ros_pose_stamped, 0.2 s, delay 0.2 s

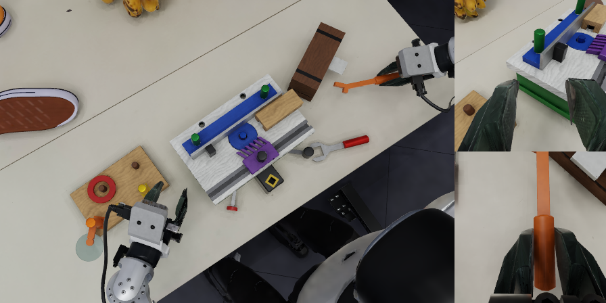R 241 -330 67, 38 50 -78, 89 -41 17, 16. L 294 142 137, 55 -76 -33, -81 -59 0, 38. Camera 164 128 771, 20 -15 -97, -59 -81 1
right_pose: {position: {x: 0.2407, y: -0.3298, z: 0.0672}, orientation: {x: -0.780, y: -0.531, z: -0.315, w: 0.105}}
right_gripper: {position: 0.0157}
left_pose: {position: {x: 0.2942, y: 0.1423, z: 0.1366}, orientation: {x: 0.728, y: -0.371, z: 0.513, w: 0.264}}
left_gripper: {position: 0.0380}

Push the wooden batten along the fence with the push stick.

right_pose: {position: {x: 0.2775, y: -0.3268, z: 0.1083}, orientation: {x: -0.687, y: -0.617, z: -0.383, w: -0.009}}
right_gripper: {position: 0.0000}
left_pose: {position: {x: 0.2943, y: 0.1422, z: 0.1366}, orientation: {x: 0.728, y: -0.371, z: 0.513, w: 0.264}}
left_gripper: {position: 0.0383}
